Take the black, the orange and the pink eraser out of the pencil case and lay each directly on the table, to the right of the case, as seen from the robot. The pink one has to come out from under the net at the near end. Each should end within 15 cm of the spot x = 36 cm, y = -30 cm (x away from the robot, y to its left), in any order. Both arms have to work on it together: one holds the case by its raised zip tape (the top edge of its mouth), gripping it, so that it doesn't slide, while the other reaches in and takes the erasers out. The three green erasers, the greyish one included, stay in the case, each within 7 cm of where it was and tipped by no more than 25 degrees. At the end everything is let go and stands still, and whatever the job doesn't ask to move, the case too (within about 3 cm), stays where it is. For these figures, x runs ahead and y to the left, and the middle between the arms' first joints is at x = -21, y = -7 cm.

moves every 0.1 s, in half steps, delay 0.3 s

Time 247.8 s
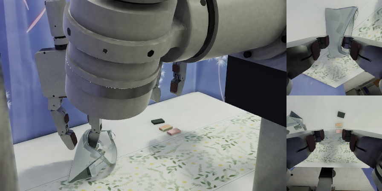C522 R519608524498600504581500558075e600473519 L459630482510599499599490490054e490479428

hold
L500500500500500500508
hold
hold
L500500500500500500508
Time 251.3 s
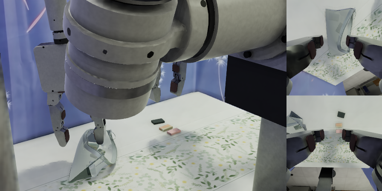C522 R519608524498600504581500558075e600473519 L459626482510599498599490489098e490478428

L500500500500500500505
hold
hold
L500500500500500500506
hold
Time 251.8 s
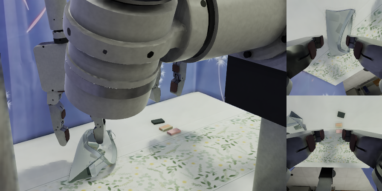C522 R519608524498600504581500558075e600473519 L458626482510599499599490489095e490478428

hold
hold
hold
hold
hold
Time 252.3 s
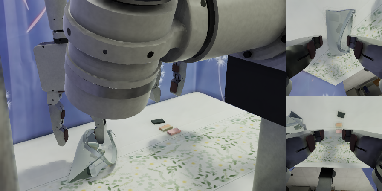C522 R519608524498600504581500558075e600473519 L458626482510599499599490489097e490478428

hold
L500500500500500500507
hold
hold
L500500500500500500507
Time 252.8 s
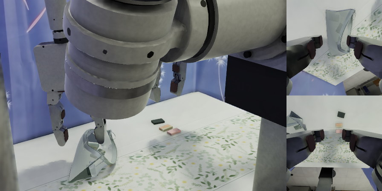C522 R519608524498600504581500558075e600473519 L458626482510599499599490489100e490478428

hold
hold
L500500500500500500507
hold
hold
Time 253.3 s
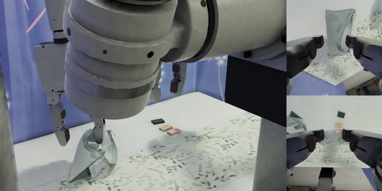C522 R519608524498600504581500558075e600473519 L458626482510599499599490489097e490478428

L500500500500500500507
hold
hold
L500500500500500500508
hold
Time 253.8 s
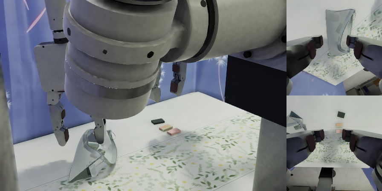C522 R519608524498600504581500558075e600473519 L458626482510599499599490489095e490478428

hold
L500500500500500500508
hold
hold
L500500500500500500507
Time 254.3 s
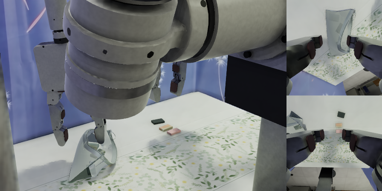C522 R519608524498600504581500558075e600473519 L458626482510599499599490489099e490478428

hold
hold
L500500500500500500507
hold
hold
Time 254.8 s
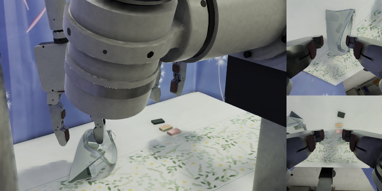C522 R519608524498600504581500558075e600473519 L458626482510599499599490489097e490478428

L500500500500500500506
hold
hold
hold
hold
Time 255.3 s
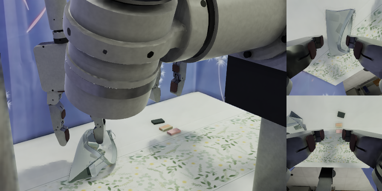C522 R519608524498600504581500558075e600473519 L458626482510599499599490489096e490478428

hold
hold
hold
hold
hold
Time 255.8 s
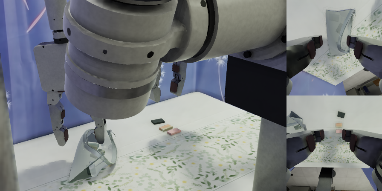C522 R519608524498600504581500558075e600473519 L458626482510599499599490489097e490478428

hold
hold
L500500500502500501505
hold
hold
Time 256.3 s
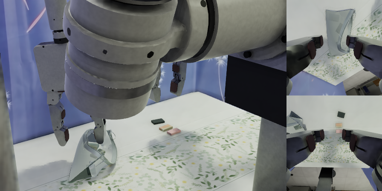C522 R519608524498600504581500558075e600473519 L458626482510599499599490489099e490478427

hold
hold
hold
hold
hold
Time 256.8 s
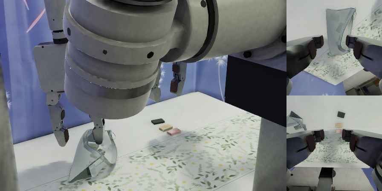C522 R519608524498600504581500558075e600473519 L458626481510600499599490490096e490477427

L500500500500500500506
hold
hold
L500500500500500500507
hold
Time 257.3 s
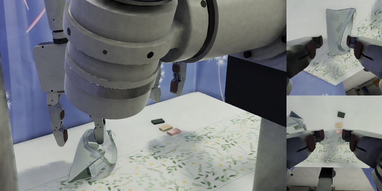C522 R519608524498600504581500558075e600473519 L458626481510600499599490490096e490477427

hold
L500500500500500500506
hold
hold
L500500500500500500507
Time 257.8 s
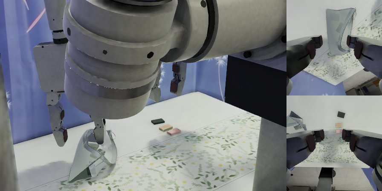C522 R519608524498600504581500558075e600473519 L458626481510600499599490490100e490477427

hold
hold
L500500500500500500507
hold
hold
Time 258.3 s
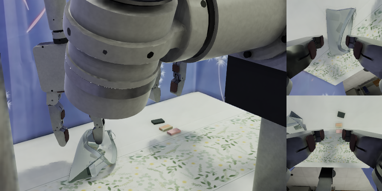C522 R519608524498600504581500558075e600473519 L458626481510600499599490490097e490477427

L500500500500500500506
hold
hold
L500500500500500500508
hold
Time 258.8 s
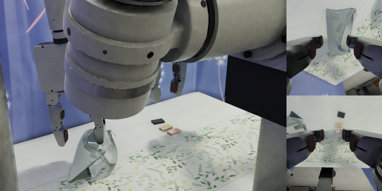C522 R519608524498600504581500558075e600473519 L458626481510600499599490490095e490477427

hold
L500500500500500500507
hold
hold
L500500500500500500507
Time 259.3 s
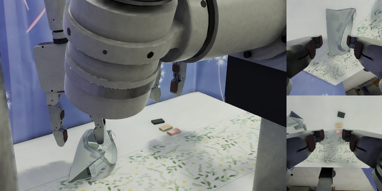C522 R519608524498600504581500558075e600473519 L458626481510600499599490490098e490477427

hold
hold
L500500500500500500505
hold
hold
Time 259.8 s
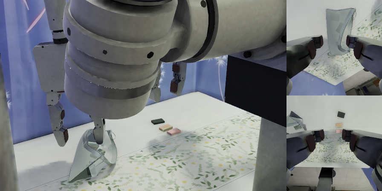C522 R519608524498600504581500558075e600473519 L458626481510600499599490490099e490477427

hold
hold
L500500500500500500505
hold
L496510499
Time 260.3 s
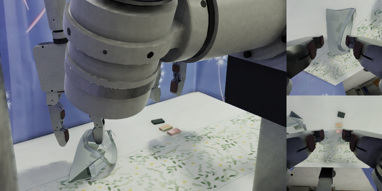C522 R519608524498600504581500558075e600473519 L458626481510599499599490490096e490477427

L493520500501500503507
L486518500
L481512499501500503500
L481506499499500504508
L483500500
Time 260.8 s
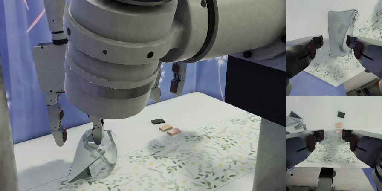C522 R519608524498600504581500558075e600473519 L457627482509600500599491490095e490477427

L486500500
L486500503500500500507
L484502501
L486500500
L488500499500500500508
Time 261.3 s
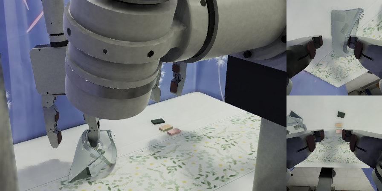C522 R519608524498600504581500558075e600473519 L453628483506600500599494489099e489479428

L492500502
L494500501
L497500501500500500508
L507500500
L518498498
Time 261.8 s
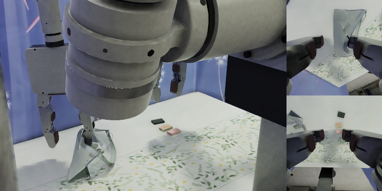C522 R519608524498600504581500558075e600473519 L450628483506600500599494490097e487480428

L518490498500500500507
L516486499
L507490500
L502496501500500500507
hold
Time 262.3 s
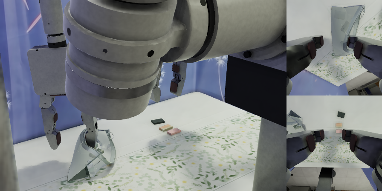C522 R519608524498600504581500558075e600473519 L452628481507600499599493489095e489479428

hold
L500500500500500500506
hold
hold
L500500500500500500507
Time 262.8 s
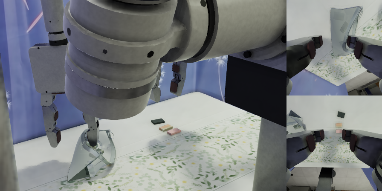C522 R519608524498600504581500558075e600473519 L453627482507600499599493489098e489478428

hold
hold
L500500500500500500506
hold
hold
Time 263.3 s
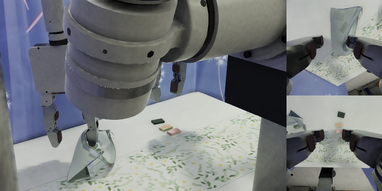C522 R519608524498600504581500558075e600473519 L453627482507600499599493489098e489478428

L500500500500500500506
hold
hold
L500500500500500500505
hold
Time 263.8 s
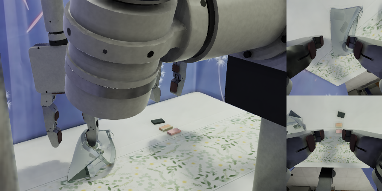C522 R519608524498600504581500558075e600473519 L453627482507600499599493489095e489478428

hold
L500500500500500500506
hold
hold
L500500500500500500506
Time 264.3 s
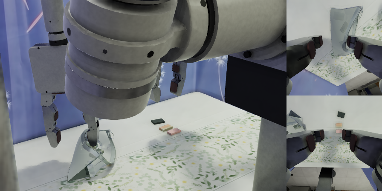C522 R519608524498600504581500558075e600473519 L453627482507600499599493489098e489478428

hold
hold
L500500500500500500506
hold
hold
